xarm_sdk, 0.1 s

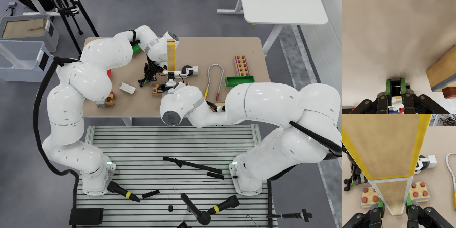R 378 4 159, 82 1 -57, 2 -100 0, 32. L 493 163 16, -20 49 -85, -92 -38 0, 15. Camera -192 -1 1043, 41 1 -91, 0 -100 -1
right.set_servo_cartesian([378.2, 3.7, 159.4, 179.9, -55.3, 1.1])
right.set_gripper_position(335)
left.set_servo_cartesian([493.2, 162.5, 15.8, -179.7, 32.0, -67.4])
left.set_gripper_position(151)

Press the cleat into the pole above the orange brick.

right.set_servo_cartesian([378.1, 3.8, 159.4, 179.9, -55.2, 1.0])
right.set_gripper_position(0)
left.set_servo_cartesian([494.8, 163.4, 28.8, -178.1, 31.9, -64.7])
left.set_gripper_position(3)
